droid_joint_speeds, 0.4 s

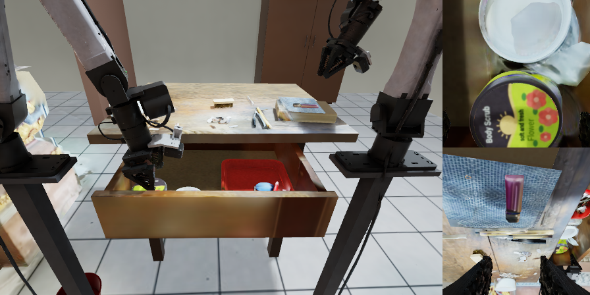R joints -7 93 76 -78 -27 83, 273 -352 145, -2 45 -89, -100 1 3, 38. L joints -73 102 34 -9 4 17, 63 134 -68, -2 -23 -97, -100 3 2, 93. Camera -411 -3 286, 86 -6 -50, -5 -100 2

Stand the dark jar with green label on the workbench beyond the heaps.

[0.00, 0.00, 0.01, -0.01, 0.00, 0.00, 0.59, 0.00, 0.00, 0.00, 0.00, 0.00, 0.00, 0.00]
